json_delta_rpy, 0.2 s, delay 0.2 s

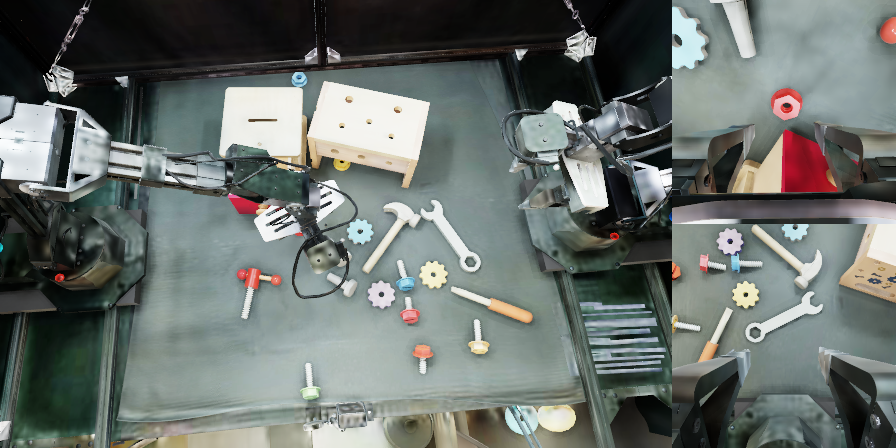R -1 -277 232, -1 41 -91, 100 0 0, 53. L 39 69 56, 14 5 -99, -41 91 -1, 53. Camera -244 20 825, 33 -2 -94, -8 -100 0

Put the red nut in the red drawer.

{"right": {"grip": 0.86}, "left": {"position": {"x": -0.2, "y": 0.4, "z": -10.7}, "grip": 0.82}}
